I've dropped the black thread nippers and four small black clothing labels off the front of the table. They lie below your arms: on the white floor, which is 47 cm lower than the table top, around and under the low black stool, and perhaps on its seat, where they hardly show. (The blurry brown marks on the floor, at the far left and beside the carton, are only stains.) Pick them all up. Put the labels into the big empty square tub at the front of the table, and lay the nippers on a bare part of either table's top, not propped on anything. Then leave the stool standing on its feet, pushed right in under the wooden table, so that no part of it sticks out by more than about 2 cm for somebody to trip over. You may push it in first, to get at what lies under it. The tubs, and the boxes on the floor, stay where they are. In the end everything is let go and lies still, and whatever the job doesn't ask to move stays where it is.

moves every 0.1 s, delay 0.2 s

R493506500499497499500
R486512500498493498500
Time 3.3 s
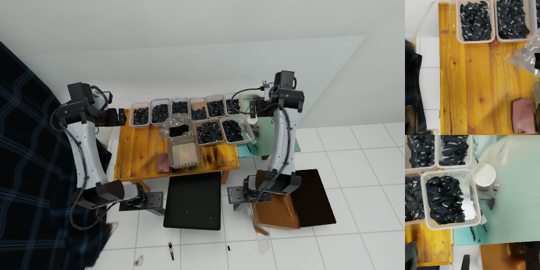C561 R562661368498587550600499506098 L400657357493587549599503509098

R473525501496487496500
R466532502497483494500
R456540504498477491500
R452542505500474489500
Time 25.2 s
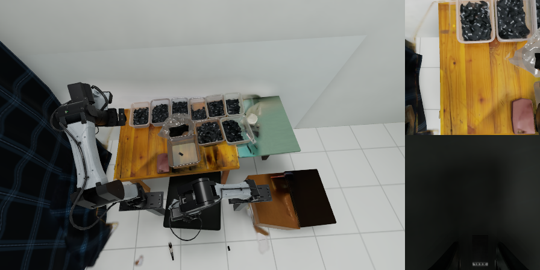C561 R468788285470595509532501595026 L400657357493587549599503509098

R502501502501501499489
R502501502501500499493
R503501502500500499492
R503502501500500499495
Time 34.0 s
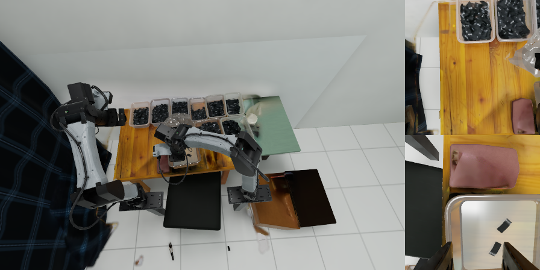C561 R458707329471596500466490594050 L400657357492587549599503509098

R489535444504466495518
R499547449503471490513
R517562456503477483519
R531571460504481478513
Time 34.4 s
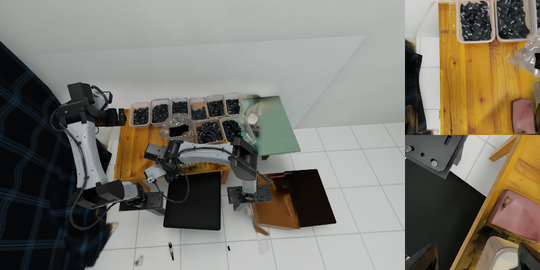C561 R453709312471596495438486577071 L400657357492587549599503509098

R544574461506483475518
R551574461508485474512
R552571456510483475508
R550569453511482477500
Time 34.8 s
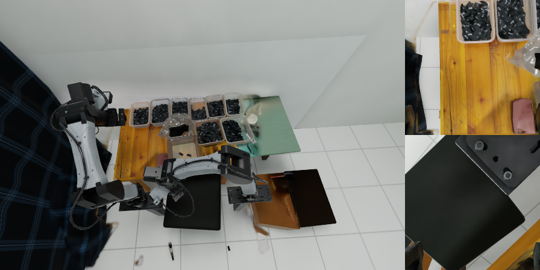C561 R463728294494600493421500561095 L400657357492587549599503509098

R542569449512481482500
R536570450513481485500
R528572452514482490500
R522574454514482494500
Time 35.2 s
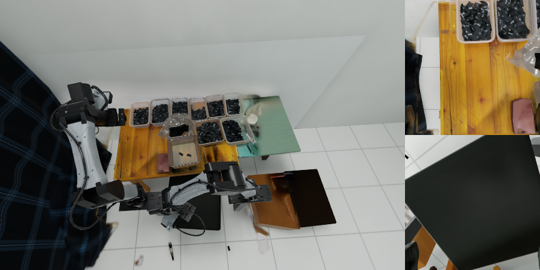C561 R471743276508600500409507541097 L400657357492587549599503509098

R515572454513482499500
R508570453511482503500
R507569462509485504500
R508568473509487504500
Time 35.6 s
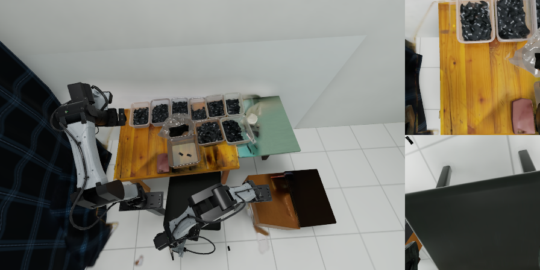C561 R476764257510599512402508518097 L400657357492587549599503509098

R509563490508492503500
R509558502508495502500
R508550511507497501500
R508545514506498500500
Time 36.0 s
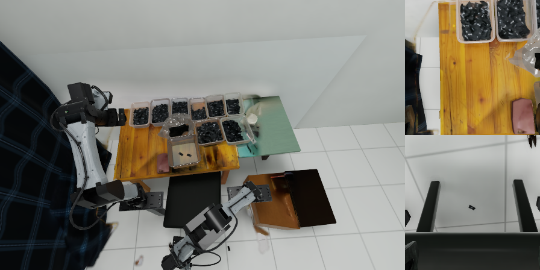C561 R477780246503599516400502505097 L400657357492587549599503509098

R509537516506499499500
R510532517506499498500
R511525516506499497500
R512521516506499497500
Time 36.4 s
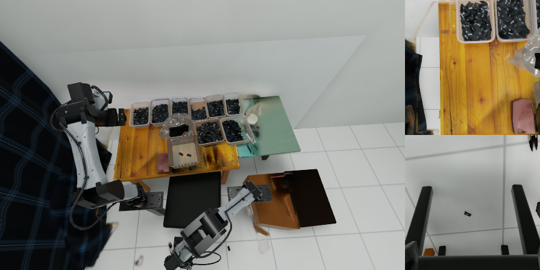C561 R475788246500599516400499505097 L400657357492587549599503509098

R514519517507499496500
R515518517507499496500
R516518518507499496500
R516519518507499495500
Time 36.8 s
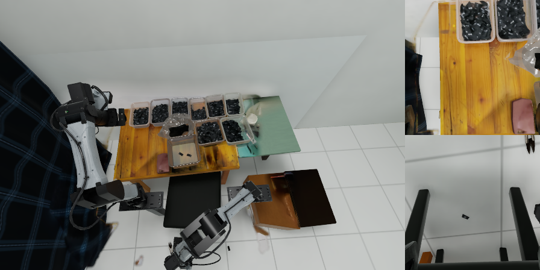C561 R475789245499599516400498505097 L400657357492587549599503509098

R515516517507499496500
R511510513505499497500
R506503507503499498500
R504500505
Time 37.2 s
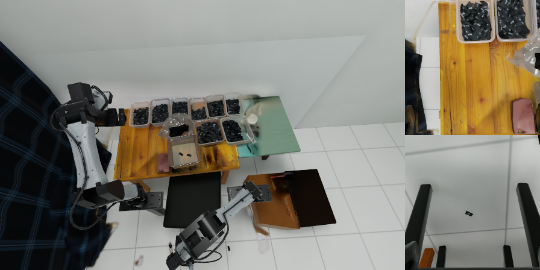C561 R478793249502598520400501504097 L400657357492587549599503509098

R505500504
R505500503
R505500503
R504500502
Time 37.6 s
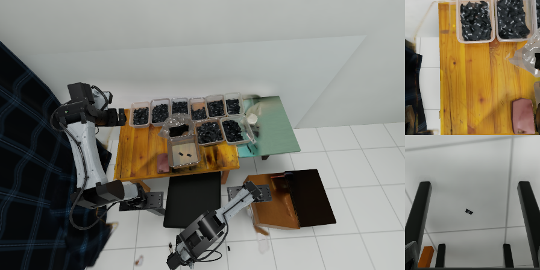C561 R478793249502598521400501503097 L400657357492587549599503509098

R503500502
R503500502
R502499501
hold
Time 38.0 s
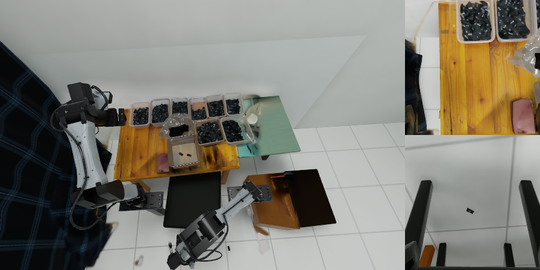C561 R478793250503598522400502503097 L400657357492587549599503509098

hold
hold
hold
hold
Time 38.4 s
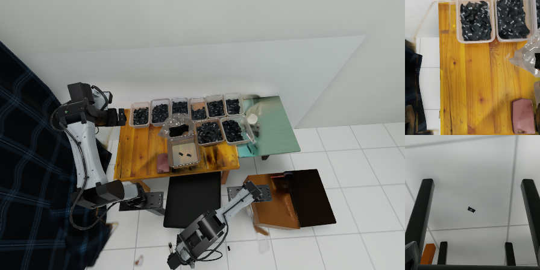C561 R479793250503597522400502503097 L400657357492587549599503509098

R500500507
R500500515
R498500522501501501500
R490498522501501503500
R483494520500499506500
R481491520500497507500
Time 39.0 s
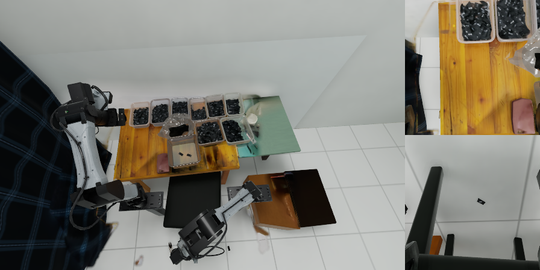C561 R484795259509596527400508505097 L400657357492587549599503509098

R481488527502495507500
R480485539506494506500
R481486552509492506500
R482486561511491506500
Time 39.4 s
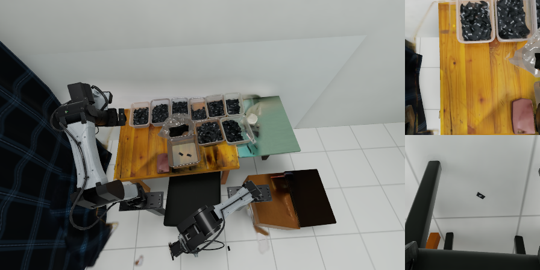C561 R484795265508596526400508502097 L400657357492587549599503509098

R482487564512490507500
R480487565513490508500
R478488564513490509500
R475488563513491509500
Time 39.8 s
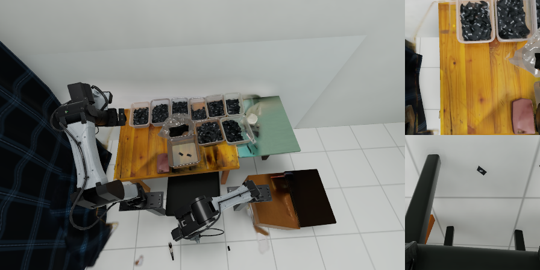C561 R485795283507594533400509497097 L400657357492587549599503509098

R470487562513492510500
R467486562514494511500
R466486564515495511500
R466486566516496511500
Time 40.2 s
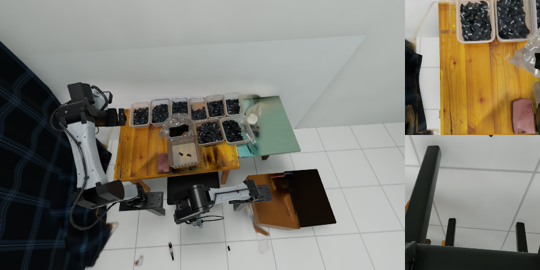C561 R486795301506591540401510492097 L400657357492587549599503509098

R467487563515496510500
R469488561515496510500
R472489553513496509500
R474490546511496508500
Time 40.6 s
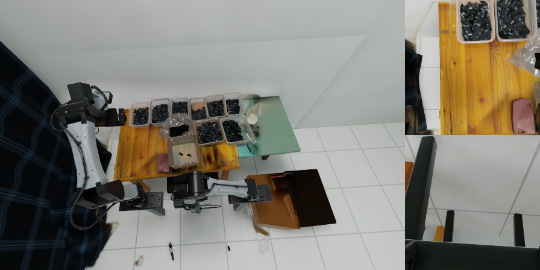C561 R483794318503588547401508492097 L400657357492587549599503509098

R478491533510497507500
R481492522508498507500
R483493515508499507500
R484493512507499507500
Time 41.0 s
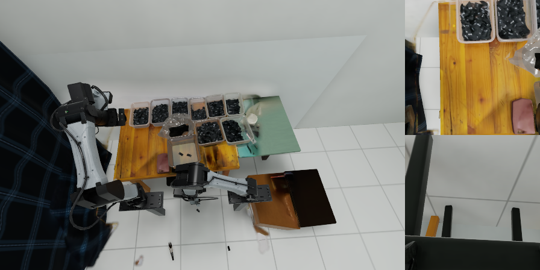C561 R481793326501587550401508489097 L400657357492587549599503509098

R485493512507500506500
R485493512507500506500
R485494511506500506500
R486495509505500506500
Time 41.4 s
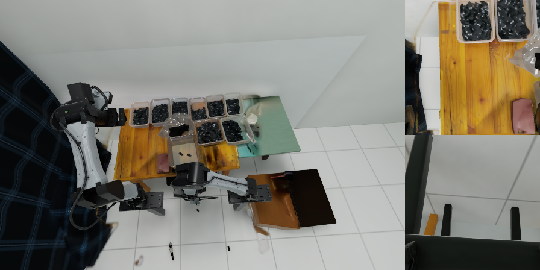C561 R481793327501586552401508489097 L400657357492587549599503509098

R488496507503500505500
R491497504502500504500
R493499501
R495500499
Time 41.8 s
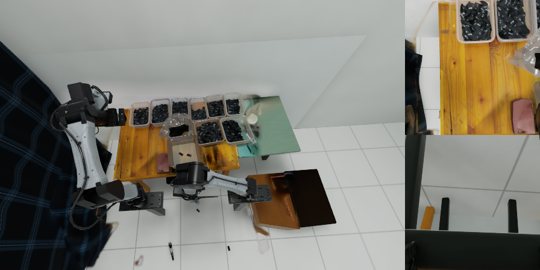C561 R479792330498583556401505488097 L400657357492587549599503509098

R497501498
R498501498
R499501498
R499501498
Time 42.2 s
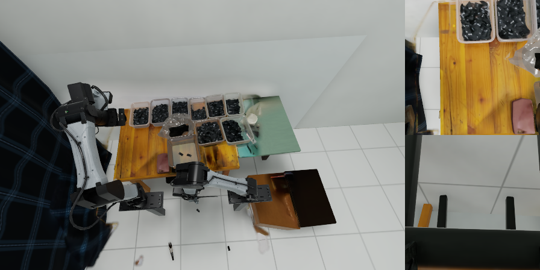C561 R478792330497582557401505488097 L400657357492587549599503509098

R499501498
R499501498
R499501498
R499501498
R500501498
R501501498
R501501498
R501501498
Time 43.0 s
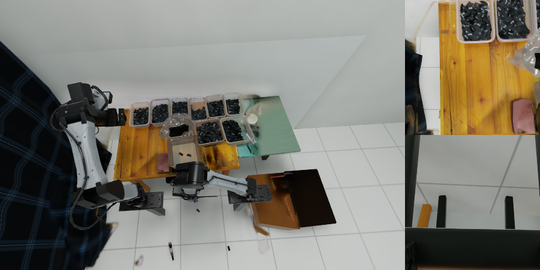C561 R477792330496582557401503488097 L400657357492587549599503509098

R502501498
R502501498
R503501498
R504501491499501499500
R505501484
R506503476498504501500
R510505470497507501500
